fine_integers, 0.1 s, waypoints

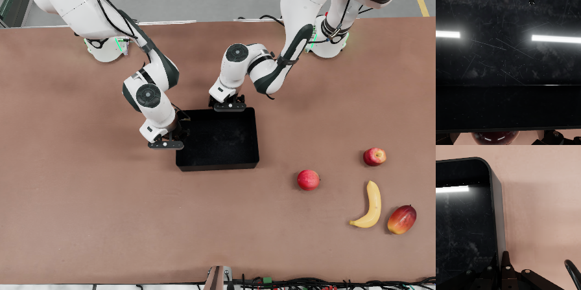R 492 -152 71, 1 5 -100, -1 -100 -5, 5. L 338 39 23, 5 -11 -99, 4 -99 11, 90. Camera 863 31 1046, -34 -2 -94, 0 100 -2
49188,-15237,7067,-30876,112,-104,473,33767,3892,2338,30324,589,749,8960

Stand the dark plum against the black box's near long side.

49173,-15239,6268,-30917,69,-39,16,33556,4061,2386,30448,454,855,8942
